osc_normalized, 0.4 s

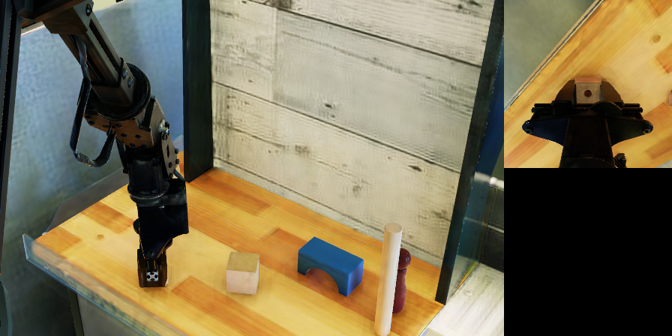R 285 181 13, 0 -1 -100, 68 73 -1, 30. Camera -85 -266 508, 63 54 -55, 65 -76 0

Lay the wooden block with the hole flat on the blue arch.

[0.113, -0.169, 0.260, -0.005, 0.018, -0.291, 1.00]
